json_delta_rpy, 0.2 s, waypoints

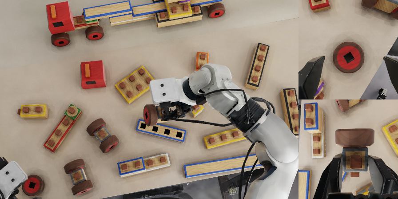R 305 -41 118, -12 53 -84, 99 10 -8, 31. L 172 295 55, 29 -42 -86, -80 -59 2, 76. Camera 70 17 929, 31 -3 -95, -10 -100 0

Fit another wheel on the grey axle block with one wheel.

{"right": {"position": {"x": 0.1, "y": -0.6, "z": -0.4}, "rotation": {"roll": 0.0, "pitch": 0.0, "yaw": 0.1}, "grip": 0.00}, "left": {"position": {"x": 1.3, "y": 4.8, "z": -6.5}, "rotation": {"roll": 0.5, "pitch": -0.1, "yaw": 0.6}, "grip": 0.95}}
